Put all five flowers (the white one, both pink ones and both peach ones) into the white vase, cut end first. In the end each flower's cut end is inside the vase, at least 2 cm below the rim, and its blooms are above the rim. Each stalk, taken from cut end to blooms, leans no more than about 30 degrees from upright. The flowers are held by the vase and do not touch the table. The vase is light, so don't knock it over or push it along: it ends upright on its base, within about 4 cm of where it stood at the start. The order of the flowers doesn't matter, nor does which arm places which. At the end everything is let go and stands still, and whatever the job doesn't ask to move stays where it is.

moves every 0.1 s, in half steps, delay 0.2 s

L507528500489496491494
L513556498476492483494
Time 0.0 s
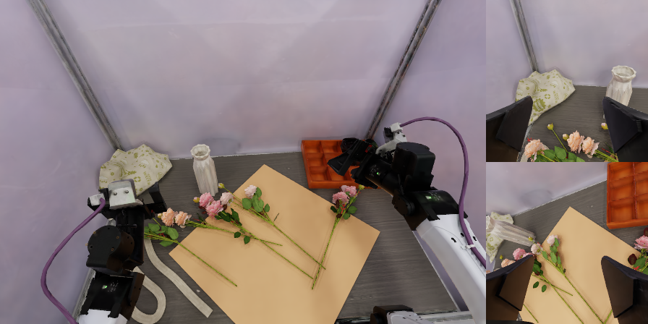C547 R567632369473532591586551508090 L427622347478482596597506523090

L518580498466486475490
L517592496460482469494
L508594494459476468489
L502588492460472467493
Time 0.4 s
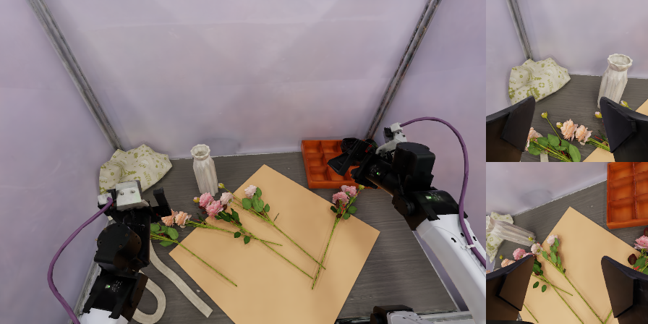C547 R567632369473532591586551508090 L431632348477496597597501523079

L499584488460472467489
L501584487462472465494
L501584487462472465490
L503584486462472465494
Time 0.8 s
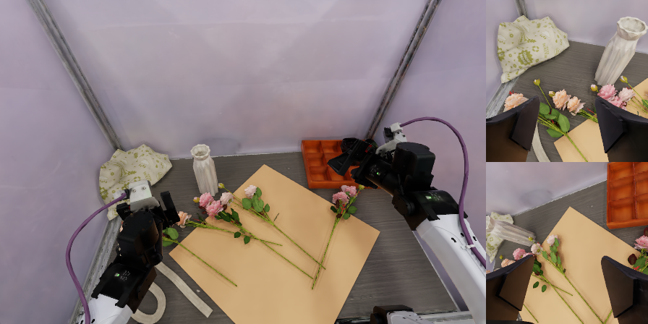C547 R567632369473532591586551508090 L433646347470522593594493533067

L501582484460472467489
L503580483463472467493
L501578484463472467490
L504576485463474467494
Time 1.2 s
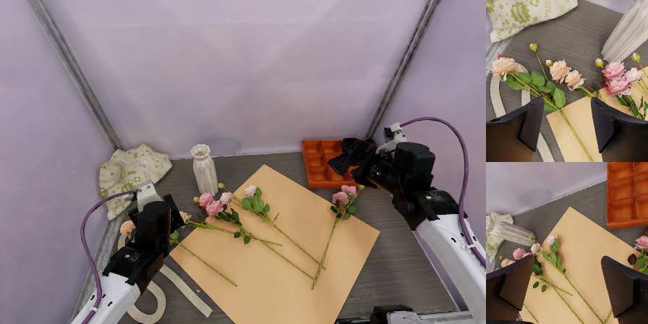C547 R567632369473532591586551508090 L434660347466544583590489543058

L504572488463474467490
L507572488462474465493
L508568487462476465493
L508564487462474465500
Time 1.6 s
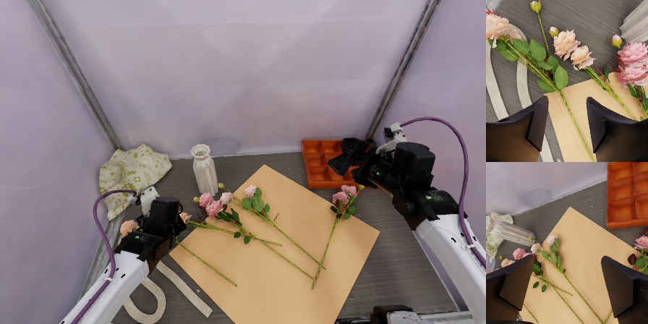C547 R567632369473532591586551508090 L435674345464566566581487557045

L509556489463476467500
L511550488463476467500
L513540487461476468500
L514534485461476468500
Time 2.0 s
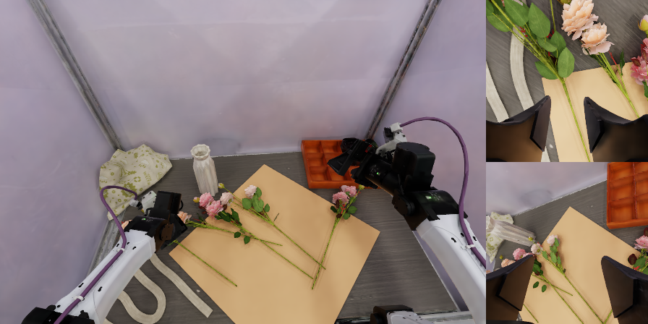C547 R567632369473532591586551508090 L435685344469583547572488569042

L516524484460476469500
L518518483458476471500
L515516483459476472500
L514518481461478475500
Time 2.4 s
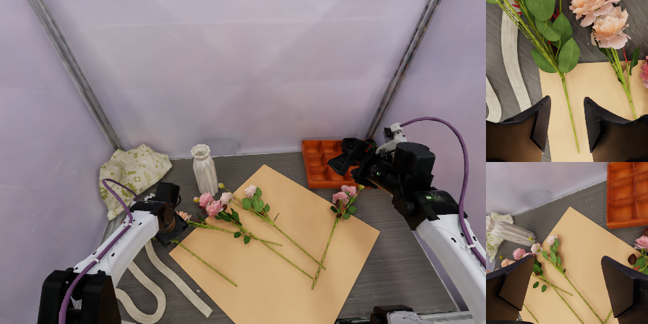C547 R567632369473532591586551508090 L437690344478593528562492578042

L509534477470482481500
L505542479477488487500
L500540483484492491500
L498540487488494493488
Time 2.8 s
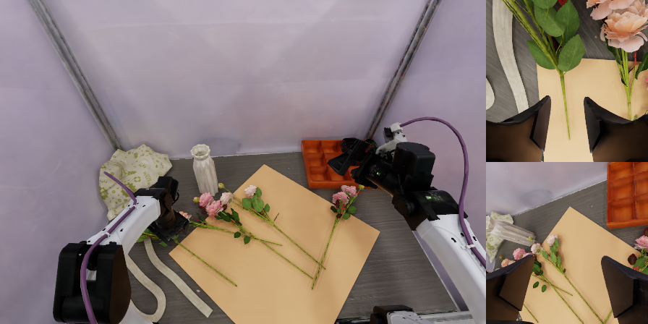C547 R567632369473532591586551508090 L438695343485598513555497583042

L496538491492496496488
L495536493494496499492
L495532496
L495528496
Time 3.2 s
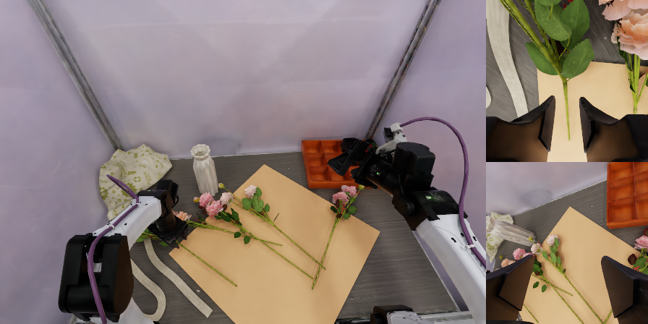C547 R567632369473532591586551508090 L438700343487599509554499584030

L495528496
L494528495
L493528493
L493520493
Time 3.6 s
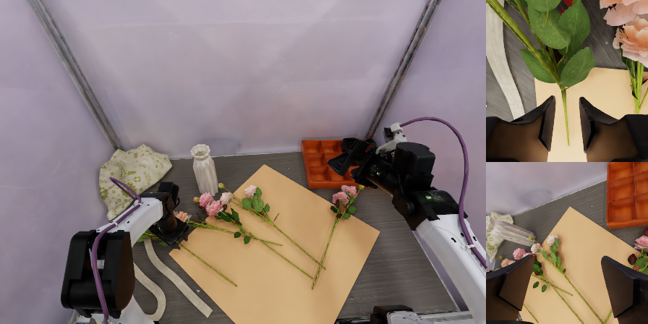C547 R567632369473532591586551508090 L438703343487599510554499584030

L494514495
L495510493
L496510491
L496510491
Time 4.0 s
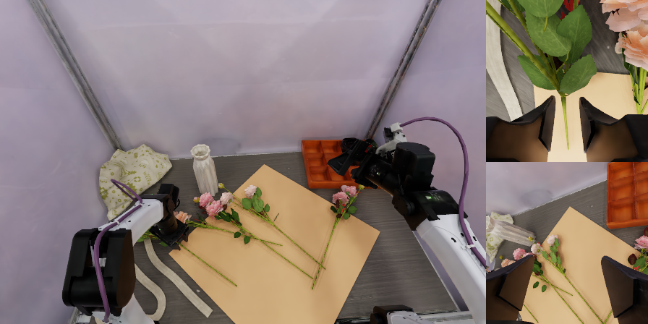C547 R567632369473532591586551508090 L438704343487599510553498585030

L495510489
L496508491
L497506492
L499502496
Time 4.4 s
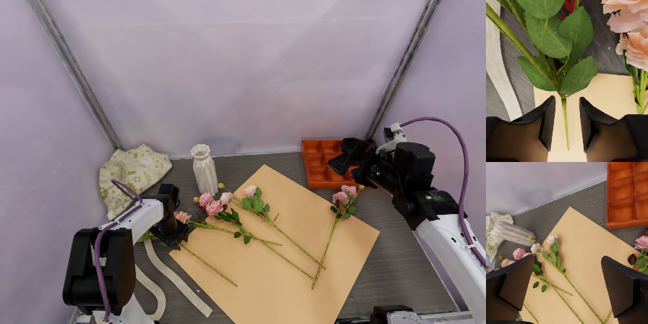C547 R567632369473532591586551508090 L438705343487599509553499585030

L499500496
L499500496
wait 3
L499498498500500500469
L499498498499500498469
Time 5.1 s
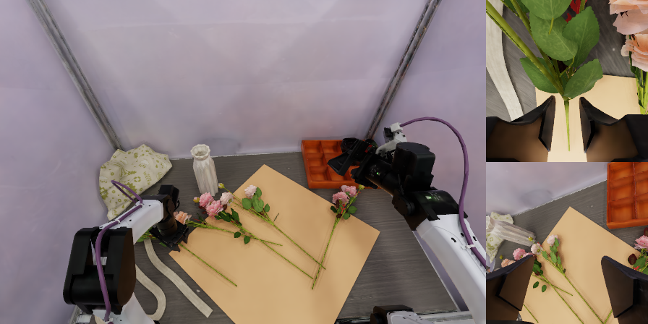C547 R567632369473532591586551508090 L437705342487599508553500585030

L499498498500500500480
hold
L503462501
L504426502503504501500
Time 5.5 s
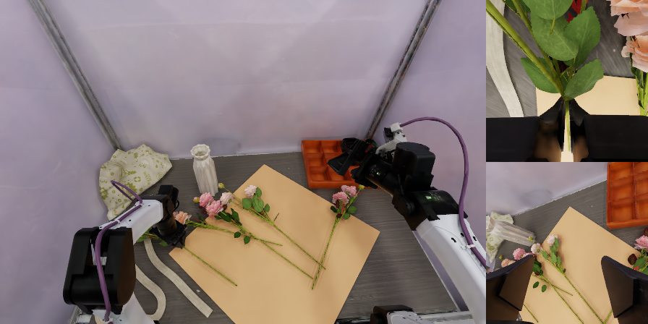C547 R567632369473532591586551508090 L437705342487599508552500585005

L510392518510508500496
L515366536521512503496
L522360550531520506496
L530368555534528508496
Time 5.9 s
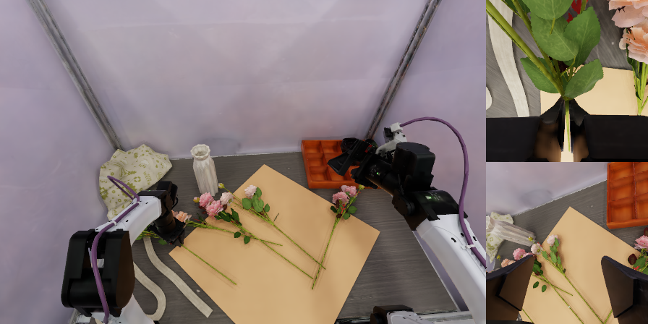C547 R567632369473532591586551508090 L437696344487599509552499585005

L532374558538532513496
L530376565540534516496
L525370568544534518496
L524364571548534518496
